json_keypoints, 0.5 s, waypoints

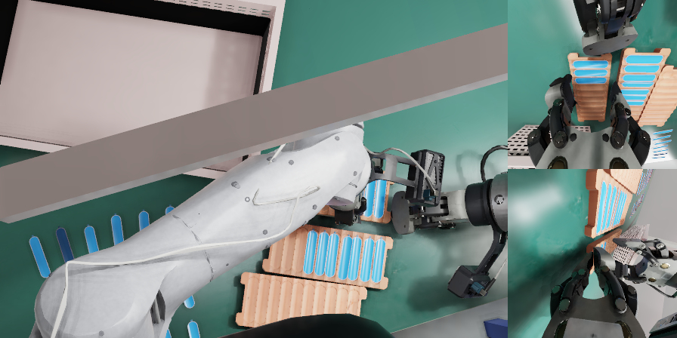R 275 -239 21, 13 80 -58, 9 58 81, 0. L 315 -191 37, -10 -25 -96, -93 36 0, 63. Camera 205 -17 1186, 15 -4 -99, -23 -97 0
{"right": {"points": [259.7, -335.1, 91.2, 274.3, -244.8, 12.9, 276.2, -233.3, 29.1]}, "left": {"points": [327.3, -161.2, 152.4, 276.9, -175.9, 36.9, 354.0, -205.7, 36.6]}}

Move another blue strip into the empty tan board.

{"right": {"points": [259.9, -335.5, 91.1, 274.6, -245.1, 13.0, 276.5, -233.6, 29.2]}, "left": {"points": [331.2, -162.8, 151.8, 280.7, -178.5, 36.6, 357.2, -208.3, 36.3]}}
